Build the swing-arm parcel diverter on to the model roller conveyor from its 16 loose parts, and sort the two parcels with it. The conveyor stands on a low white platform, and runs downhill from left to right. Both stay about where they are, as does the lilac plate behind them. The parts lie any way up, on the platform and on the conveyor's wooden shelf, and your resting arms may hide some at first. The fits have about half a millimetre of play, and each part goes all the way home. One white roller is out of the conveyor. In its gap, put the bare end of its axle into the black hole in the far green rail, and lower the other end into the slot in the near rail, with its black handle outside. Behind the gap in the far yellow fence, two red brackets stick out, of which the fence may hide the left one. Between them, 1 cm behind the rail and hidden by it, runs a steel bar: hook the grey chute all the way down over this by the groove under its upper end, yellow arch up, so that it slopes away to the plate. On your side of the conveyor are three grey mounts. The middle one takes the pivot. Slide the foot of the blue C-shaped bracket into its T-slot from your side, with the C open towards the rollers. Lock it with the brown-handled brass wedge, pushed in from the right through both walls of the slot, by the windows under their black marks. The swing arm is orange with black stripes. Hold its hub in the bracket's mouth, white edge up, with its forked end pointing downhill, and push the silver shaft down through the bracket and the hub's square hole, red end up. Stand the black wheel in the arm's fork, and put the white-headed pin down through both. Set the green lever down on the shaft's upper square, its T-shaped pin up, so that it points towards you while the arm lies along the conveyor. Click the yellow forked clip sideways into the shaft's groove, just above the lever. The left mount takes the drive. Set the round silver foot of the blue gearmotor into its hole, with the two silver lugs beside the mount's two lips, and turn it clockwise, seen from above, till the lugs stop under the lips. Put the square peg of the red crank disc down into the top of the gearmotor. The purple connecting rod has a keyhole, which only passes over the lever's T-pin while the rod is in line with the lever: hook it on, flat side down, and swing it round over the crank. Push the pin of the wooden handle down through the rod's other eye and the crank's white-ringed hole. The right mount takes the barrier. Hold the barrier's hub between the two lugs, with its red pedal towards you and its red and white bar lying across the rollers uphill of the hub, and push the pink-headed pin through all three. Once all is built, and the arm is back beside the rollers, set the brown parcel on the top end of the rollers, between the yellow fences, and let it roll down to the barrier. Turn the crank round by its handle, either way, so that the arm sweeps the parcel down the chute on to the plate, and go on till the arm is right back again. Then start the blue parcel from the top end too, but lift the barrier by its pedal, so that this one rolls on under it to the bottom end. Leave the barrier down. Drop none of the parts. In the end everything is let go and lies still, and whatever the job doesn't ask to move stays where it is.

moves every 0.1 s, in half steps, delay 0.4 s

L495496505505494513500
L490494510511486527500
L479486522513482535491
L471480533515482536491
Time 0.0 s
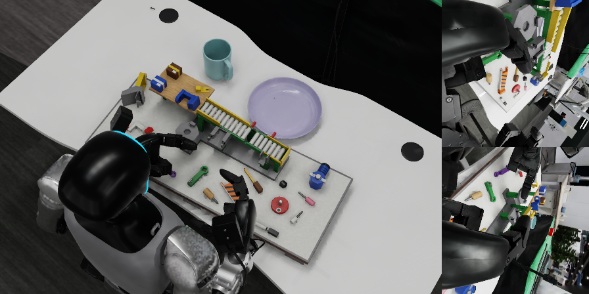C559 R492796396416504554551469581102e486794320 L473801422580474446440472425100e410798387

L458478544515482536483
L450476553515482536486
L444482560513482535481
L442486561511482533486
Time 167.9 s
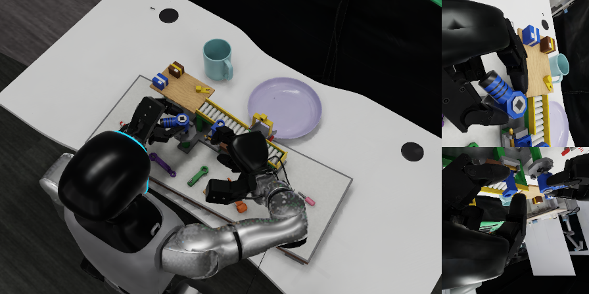C559 R497800426441568543466430563024e530761366 L474806449589543512514499401032e421800392

L505492497
L502494498
hold
hold
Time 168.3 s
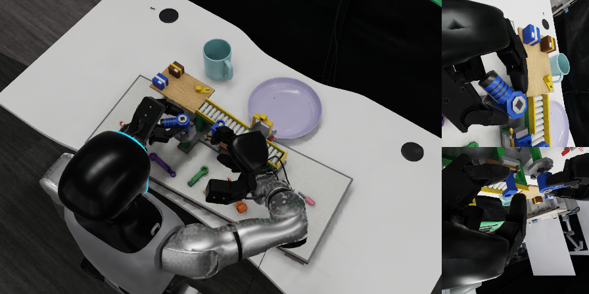C559 R497800426441568543466430563024e530761366 L475806449590543512514499401032e422801392

hold
hold
hold
L500502500498502500490
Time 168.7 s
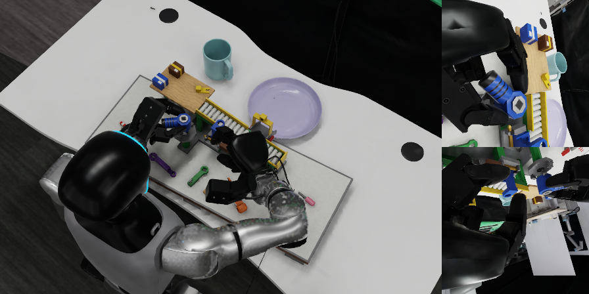C559 R497800426441568543466430563024e530761366 L475805448590543511513500401032e422801392

L500506500
L500508498
L500510500
L500512500
L500514498
L500514498
L500510498
L500508498
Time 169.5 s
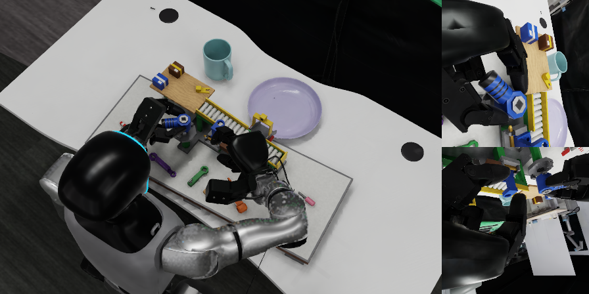C559 R497800426441568543466430563024e530761366 L475806449590542511512500401032e421800392

L500506498
L500504498
hold
hold
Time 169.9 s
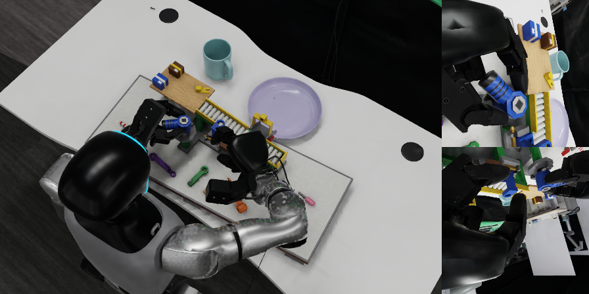C559 R497800426441568543466430563024e530761366 L475807449590542511512499401032e421801392

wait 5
L502502502496504497490
L503506505491510494490
L501504504491508494490
L501500504495504497490
L502496502
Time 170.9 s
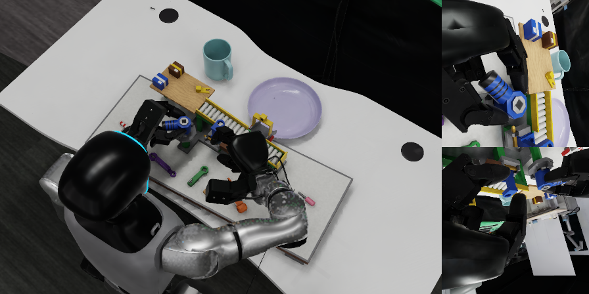C559 R497800426441568543466430563024e530761366 L475808448590542509511498401032e421800392

hold
hold
L500496502
hold
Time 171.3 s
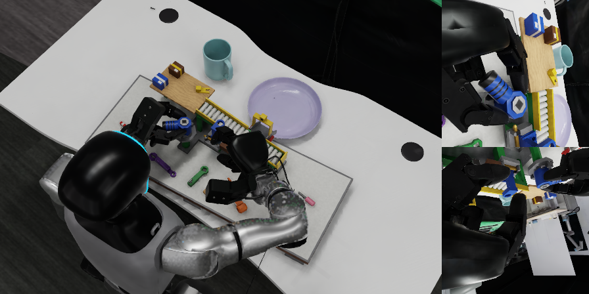C559 R497800426441568543466430563024e530761366 L476809449591541505508495400032e421800393

hold
hold
hold
hold
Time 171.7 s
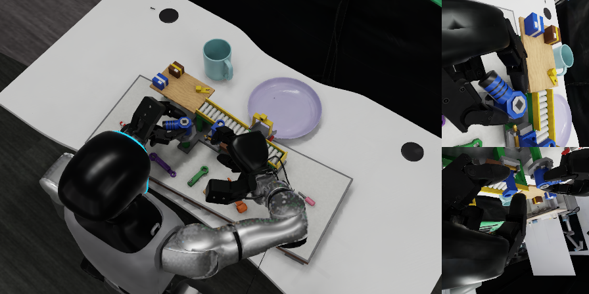C559 R497800426441568543466430563024e530761366 L475809449591541505508494400032e421800393

hold
L500498498502500498490
L498498498503500495490
L498500498503502496490
L500504498502506498490
L500508500500506500490
L500510500500508500490
L500512498498510500490
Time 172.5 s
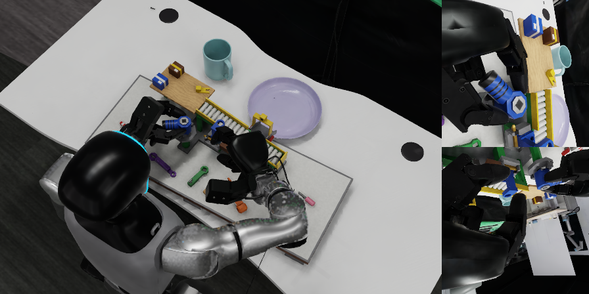C559 R497800426441568543466430563024e530761366 L475808449592539505507496400032e420800393

L500512500498512500490
L502508500498508500490
L500506500
hold
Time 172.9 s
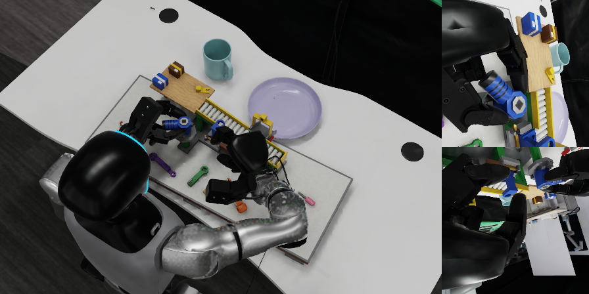C559 R497800426441568543466430563024e530761366 L475809449592539501502496400032e419800393

hold
hold
hold
hold
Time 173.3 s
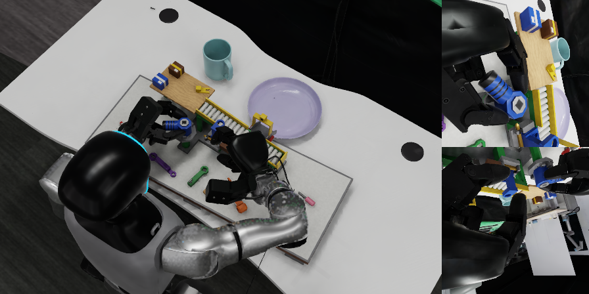C559 R497800426441568543466430563024e530761366 L475810449592539497499496400032e418800394

L500502500498512500490
L500502500498526500490
L502500502496534499490
L502500500496534497490
L502500500496536497490
L502500500498536498490
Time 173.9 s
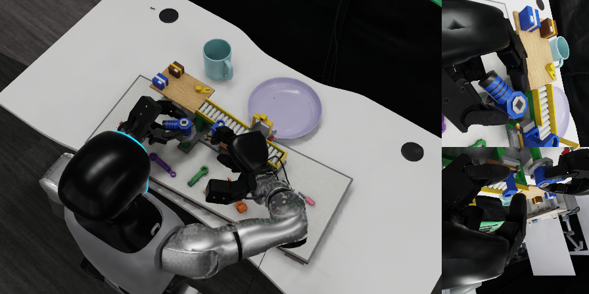C559 R497800426441568543466430563024e530761366 L475810449592539491492496400032e417799396

L502500500498538500490
L502500502498538500490
L502500502498538500490
L502498502498538498490
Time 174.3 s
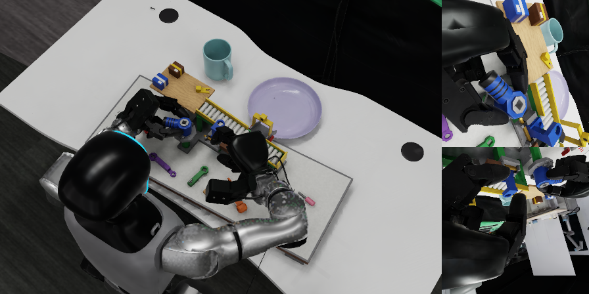C559 R497800426441568543466430563024e530761366 L475810449588538473473495404032e414796402

L502498502498538500490
L502498502498536500490
L500498500498522498490
L500498500498510498490
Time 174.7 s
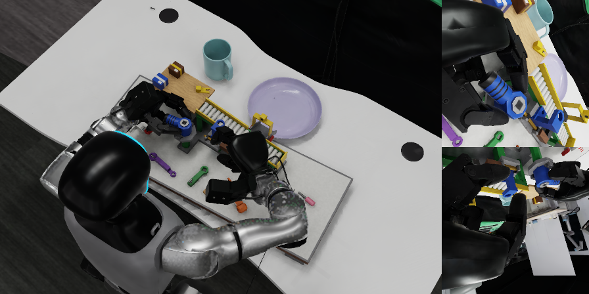C559 R497800426441568543466430563024e530761366 L476810449578538450448495415032e414792409

hold
hold
hold
hold
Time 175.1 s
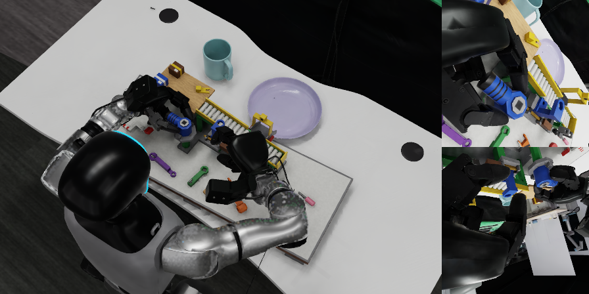C559 R497800426441568543466430563024e530761366 L476810449570538439436495423032e416790414

L500498500500502500523
L500498500500500500523
L500498500500500500519
L501496506502496498512
L499498506502496498509
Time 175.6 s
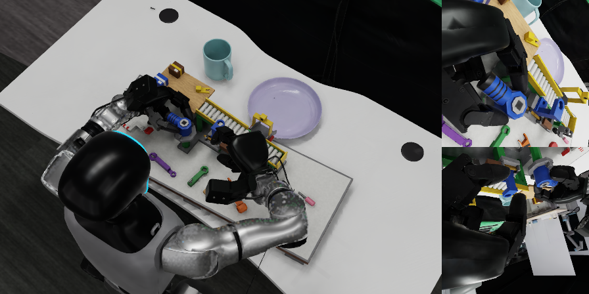C559 R497800426441568543466430563024e530761366 L476810449569538438435495424032e416790414

L499498506502498498507
L499498504500500500506
L500500502500500500505
L500498502500500500505
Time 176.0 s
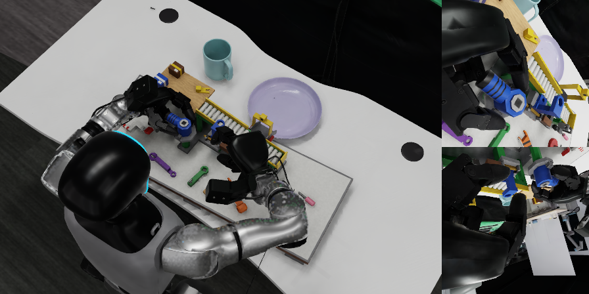C559 R497800426441568543466430563024e530761366 L476810449568537437434494425044e416790414

L500500500500500500505
R516484491492496500500 L497492504500500500505
R533468480484494499500 L492486507500498500505
R545452471473490501500 L487474512500500500505
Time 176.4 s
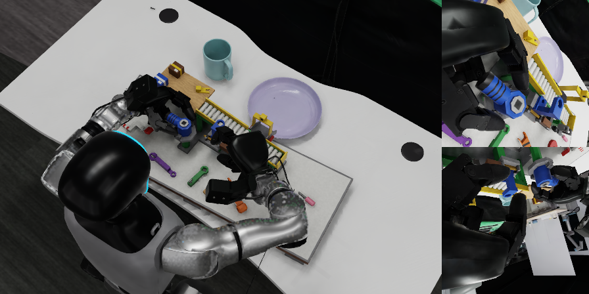C559 R497800426441568543466430563024e530760366 L476810449569537438435495425045e416790414

R546450467465488501500 L485464515500500500505
R532462472471490502500 L485470511500500500505
R538462473471492502500 L491474506511504506505
R545458471467490499500 L491478502522510511505
R539458478473492501500 L494486501522510513505
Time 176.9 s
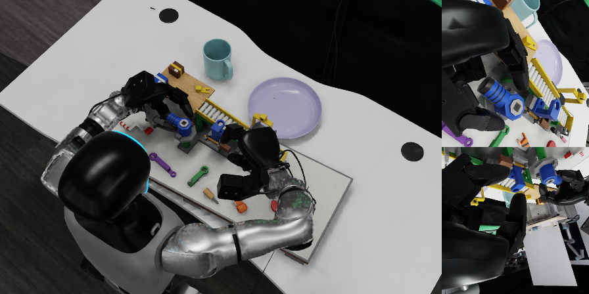C559 R504793423441573533462438569024e532754363 L474807451569538438435494424045e415789415

R537462479473494501500 L493484494527512516500
R537462477471492500500 L491478492533512517500
R532470486482496500500 L490474488539514520500
R517482495493500503500 L491478484539512520500
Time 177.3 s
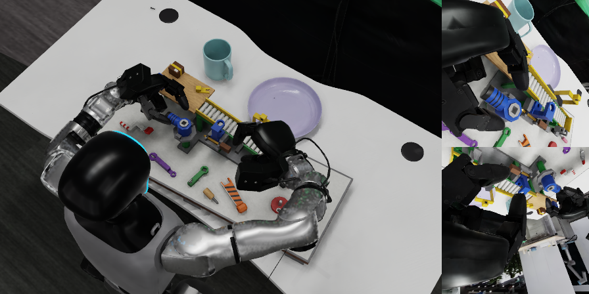C559 R511786418440579515457453577024e532748360 L472802452566544439433497426045e413786417

R506494501 L496480479538512522500
R504496503 L499480475536512522500
R504496503 L506484471536512522496
L511488468539512520500
